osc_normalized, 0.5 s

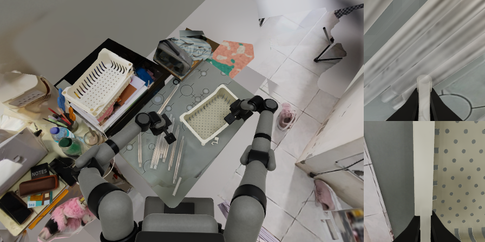R 532 -268 56, -6 17 -98, 74 67 7, 9. L 462 107 32, 2 3 -100, -60 80 1, 10. Camera 47 6 1154, 39 -1 -92, 2 -100 2

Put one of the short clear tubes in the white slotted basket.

[0.000, 0.000, 0.000, 0.000, 0.000, 0.000, 0.89, 0.049, -0.224, 0.303, -0.081, -0.011, -0.059, 0.85]
